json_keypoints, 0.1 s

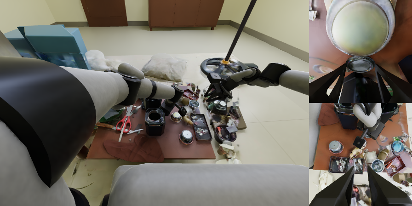R 492 -204 180, 5 59 -81, 99 5 10, 29. L 546 -6 13, 15 24 -96, -86 51 0, 65. Base. Camera 66 62 578, 70 0 -72, 0 -100 1
{"right": {"points": [486.7, -274.8, 277.3, 468.1, -205.6, 178.0, 516.6, -203.1, 182.7]}, "left": {"points": [528.2, -34.6, 128.0, 509.0, 16.1, 12.8, 582.2, -27.1, 13.0]}, "base": [0.0, 0.0, 0.000]}

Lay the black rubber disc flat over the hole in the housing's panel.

{"right": {"points": [486.8, -274.8, 277.3, 467.7, -205.6, 177.9, 517.0, -203.0, 182.7]}, "left": {"points": [526.6, -35.0, 131.6, 510.8, 12.9, 16.3, 576.1, -25.8, 16.2]}, "base": [0.0, 0.0, -0.001]}
